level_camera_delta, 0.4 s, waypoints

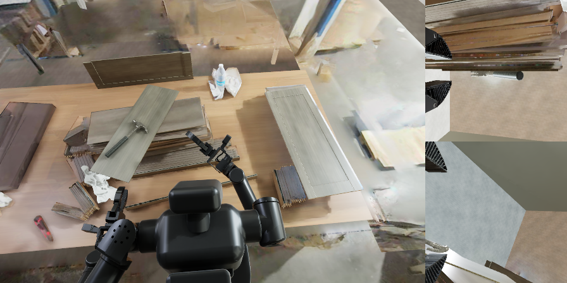R -150 945 685, -75 -32 57, 0 88 48, 105. L -449 1038 413, 4 0 100, 0 -100 0, 30. Camera 1289, -2 83 55, 100 2 0

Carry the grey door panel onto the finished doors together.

R356568464455482499500 L500500500500500500499
